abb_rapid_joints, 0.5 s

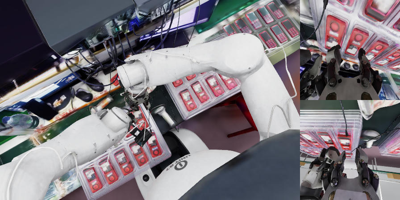R joints 11 -79 -27 -76 60 53 55, 354 3 70, -31 14 -94, -6 -99 -12, 30. L joints -33 -76 54 -111 70 -32 -4, 323 95 50, 1 -9 -100, -32 94 -9, 50. Camera 235 25 849, 16 -10 -98, -51 -86 0
T_ROB_R: MoveAbsJ [11.4,-79.3,-27.3,-75.7,59.7,52.8,55.0], vmax, fine, tool0;
T_ROB_R: g_MoveTo 30.4;
T_ROB_L: MoveAbsJ [-33.3,-75.5,54.0,-110.9,70.0,-31.7,-4.3], vmax, fine, tool0;
T_ROB_L: g_MoveTo 49.7;

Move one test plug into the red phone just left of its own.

T_ROB_R: MoveAbsJ [12.1,-89.8,-34.0,-61.9,61.5,50.8,59.6], vmax, fine, tool0;
T_ROB_R: g_MoveTo 30.6;
T_ROB_L: MoveAbsJ [-34.4,-78.4,56.4,-110.5,83.0,-31.3,4.1], vmax, fine, tool0;
T_ROB_L: g_MoveTo 50.6;
